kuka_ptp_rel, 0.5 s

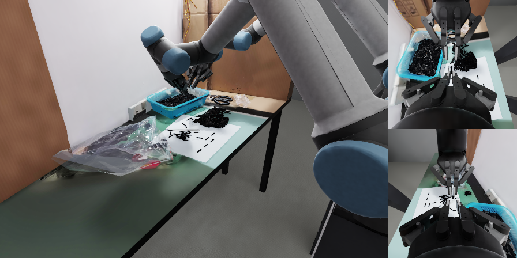R joints -181 -43 85 -130 -40 -92, 705 7 188, 0 77 -64, 100 0 -1, 19. L joints -199 -44 86 -144 -121 68, 703 70 173, 1 -55 -84, -100 0 -1, 5. Camera 87 813 549, 52 -69 -50, -80 -60 0

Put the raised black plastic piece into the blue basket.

R: PTP_REL {A1 1.07, A2 0.44, A3 -0.14, A4 -1.57, A5 -0.02, A6 1.77}
R: GRIP(18.9)
L: PTP_REL {A1 0.05, A2 0.08, A3 -0.08, A4 -0.05, A5 0.00, A6 0.03}
L: GRIP(0.0)
